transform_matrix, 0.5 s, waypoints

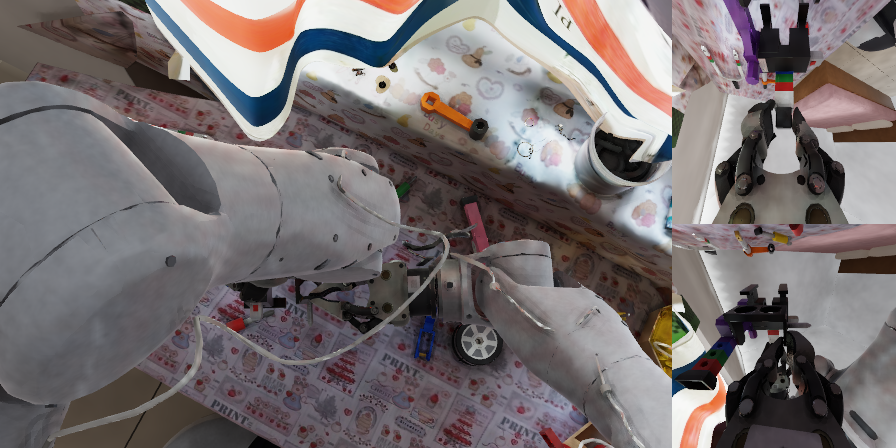R 293 128 140, -49 86 -12, -87 -49 1, 4. L 275 219 223, -21 41 -89, -88 -47 0, 22. Camera 202 52 1030, 20 11 -97, 46 -89 0
right matrix: 0.053 -0.871 -0.489 0.293 -0.110 -0.491 0.864 0.128 -0.993 0.008 -0.122 0.140; gripper: 0.004
left matrix: 0.418 -0.883 -0.213 0.275 -0.783 -0.469 0.409 0.219 -0.461 -0.004 -0.887 0.223; gripper: 0.022

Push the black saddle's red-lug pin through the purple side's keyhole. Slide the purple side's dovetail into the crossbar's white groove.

right matrix: 0.053 -0.871 -0.489 0.294 -0.110 -0.491 0.864 0.128 -0.992 0.008 -0.122 0.140; gripper: 0.000
left matrix: 0.408 -0.881 -0.240 0.278 -0.759 -0.473 0.447 0.213 -0.508 0.000 -0.862 0.227; gripper: 0.000
